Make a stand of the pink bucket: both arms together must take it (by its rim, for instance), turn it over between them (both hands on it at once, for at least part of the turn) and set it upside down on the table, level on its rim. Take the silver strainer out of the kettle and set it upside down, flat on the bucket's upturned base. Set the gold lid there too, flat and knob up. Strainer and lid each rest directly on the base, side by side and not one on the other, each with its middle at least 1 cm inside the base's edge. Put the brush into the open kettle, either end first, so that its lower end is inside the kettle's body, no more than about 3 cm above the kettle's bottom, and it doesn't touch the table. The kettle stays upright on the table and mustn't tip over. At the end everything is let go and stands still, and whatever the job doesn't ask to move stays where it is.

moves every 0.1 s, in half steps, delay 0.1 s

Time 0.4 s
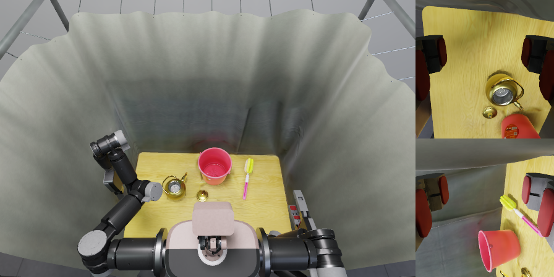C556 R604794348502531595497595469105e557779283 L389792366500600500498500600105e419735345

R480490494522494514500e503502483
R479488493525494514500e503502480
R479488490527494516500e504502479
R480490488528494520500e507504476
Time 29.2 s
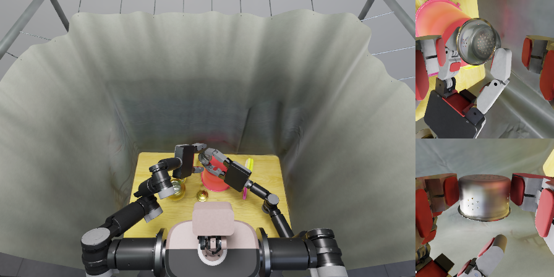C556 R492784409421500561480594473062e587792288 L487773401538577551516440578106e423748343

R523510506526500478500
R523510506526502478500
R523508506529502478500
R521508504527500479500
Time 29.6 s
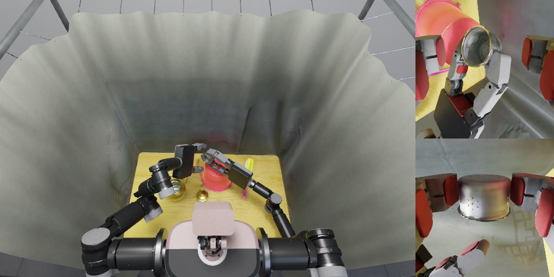C556 R497785410421501562497600495062e589792288 L487773401538577551516440578106e423748343

R523512506526500478500
R524512507529500478500
R523510506527500479500
R523510506526502478500
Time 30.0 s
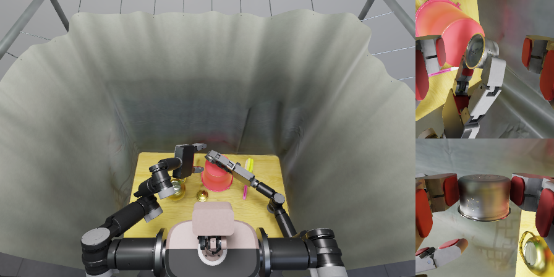C556 R501787411421501562512598514062e590792288 L487773401538577551516440578106e423748343

R523510506529502478500
R523510506529500478500
R523512506526500478500
R521512507527500479500
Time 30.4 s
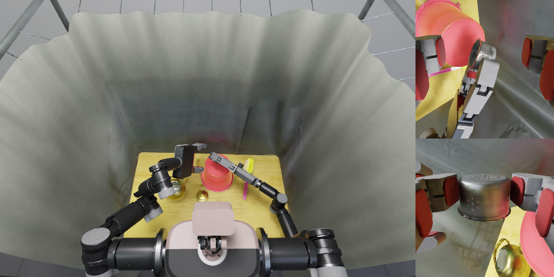C556 R506790412422501562530588536062e591792288 L487773401538577551516440578106e423748343

R520512506527500479500
R521512504527502479500
R521514504529502478500
R520514506526500478500
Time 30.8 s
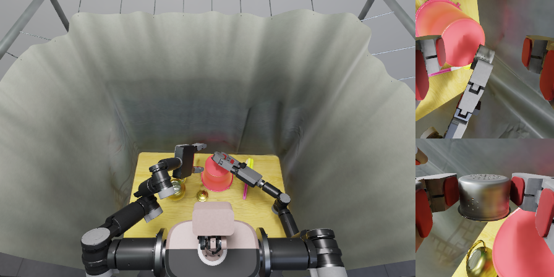C556 R510792413422501563543574552062e592792289 L487773401538577551516440578106e423748343

R520516506526500478500
R520516506529500478500
R520516506527502479500
R520516506527502479500
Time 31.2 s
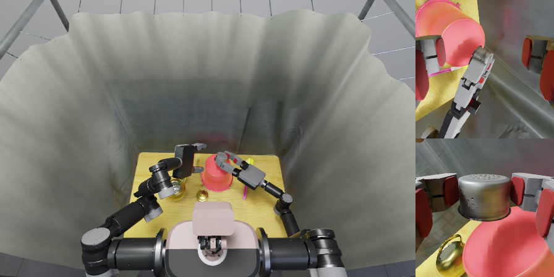C556 R515796414422501563555549567062e592791290 L487773401538577551516440578106e423748343

R518516504527500479500
R517516506527500479500
R516518504526500478500
R516520504526502478500
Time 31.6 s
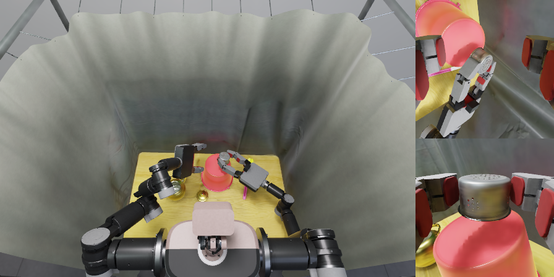C556 R518799415423501563561524575062e593791291 L487773401538577551516440578106e423748343

R508524503524502482500
R501526501517500486500
R501526501514500489500
R500522500507500493500
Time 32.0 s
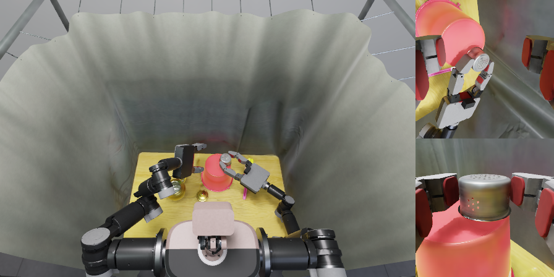C556 R520805415423501564564503577062e593791292 L487773401538577551516440578106e423748343

R500520500
R500514500
R500510500
R500502500501500501540
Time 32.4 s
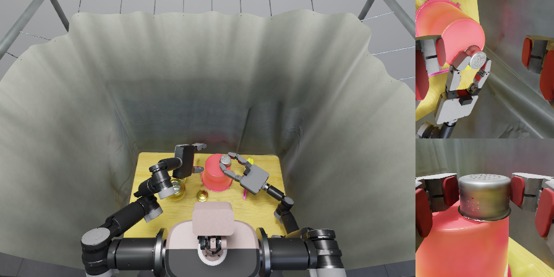C556 R520809415423502564564500577062e592790293 L487773401538577551516440578106e423748343

R500498500500500500540
R500494500500500500520
R500490500500500500508
R500458500
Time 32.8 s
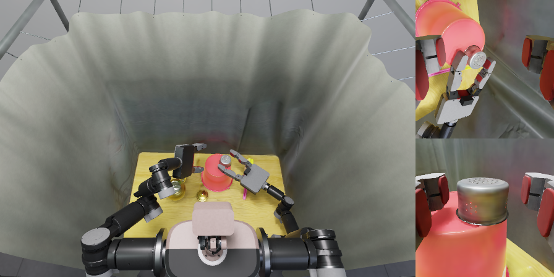C556 R521807416423501564564500577104e592790293 L487773401538577551516440578106e423748343

R500426500
R500418500
R500416500
R501452499
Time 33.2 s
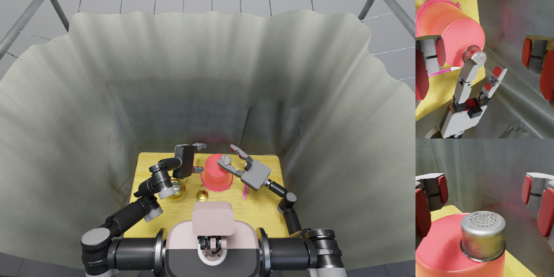C556 R520792416423500564564501577105e594791291 L487773401538577551516440578106e423748343

R501492499
R500502500
hold
hold
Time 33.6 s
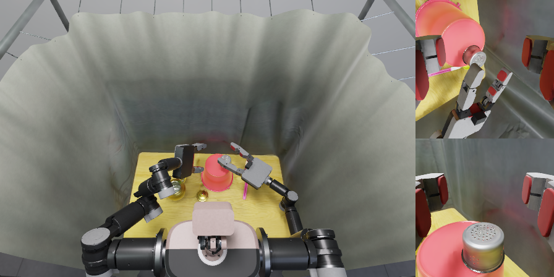C556 R520788416423500564564501577105e595791291 L487773401538577551516440578106e423748343

R500502500e499500501
R503504503494500508500e496498504
R504508507486500517500e494498508
R507512510479500524500e493496513
R510510513474500534500e490496515
R514508514470500541500e486494520
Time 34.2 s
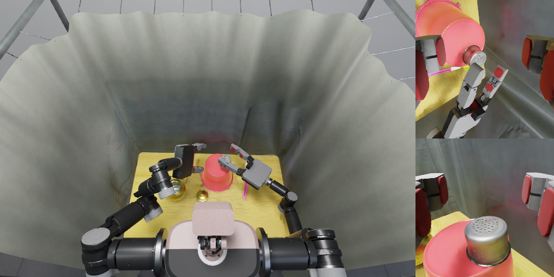C556 R522792417423498564562519576105e594791292 L487773401538577551516440578106e423748343

R518506519467500546500e484492521
R525504523463502553500e484492524
R529502524461502558500e481490524
R536502526461504563500e480488525
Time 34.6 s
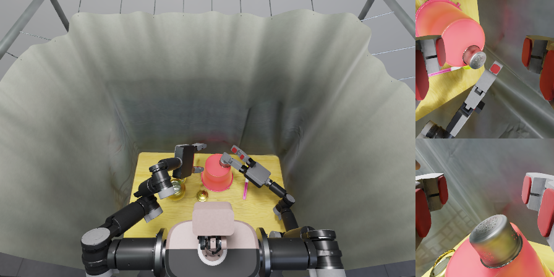C556 R526793421427487567548559565106e590789296 L487773401538577551516440578106e423748343

R544500527461506569500e480488525
R549504527464506572500e480486528
R555510528465508573500e478484529
R558518525464510575500e474484522
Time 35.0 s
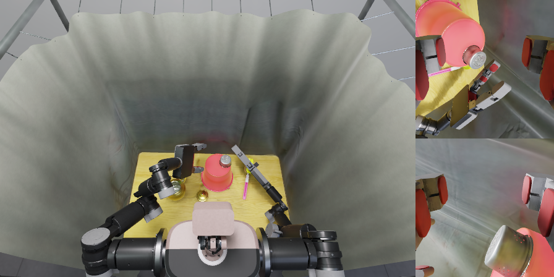C556 R537793427442471576509591541106e586786302 L487773401538577551516440578106e423748343

R556526518465510573500e473484521
R554536512468512570500e476484521
R548542506470512566500e477484520
R541548499471512565500e477482520
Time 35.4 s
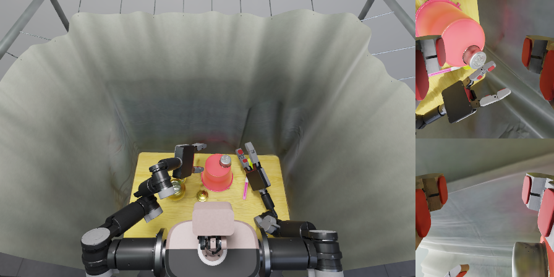C556 R548798430464467587465592521106e582783307 L487773401538577551516440578106e423748343

R535550493474514559500e480484520
R526550489477512551500e481486515
R516550485480510545500e483488514
R509544483483510537500e483490511
